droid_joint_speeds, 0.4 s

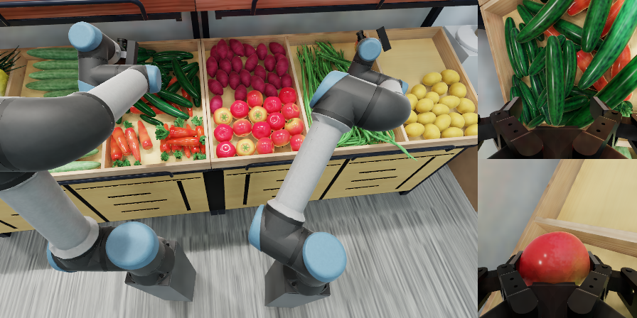R joints -207 -33 61 -177 -83 44, 932 -538 777, 81 -28 -51, -58 -51 -63, 71. L joints -176 -80 110 -155 -94 97, 629 403 849, 57 -4 -82, -81 7 -58, 85. Camera -171 -18 1539, 53 1 -85, 5 -100 2

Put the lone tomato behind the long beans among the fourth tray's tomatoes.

[0.00, 0.00, 0.00, 0.00, 0.00, 0.00, 0.38, 0.00, 0.00, 0.00, 0.00, 0.00, 0.00, 0.00]
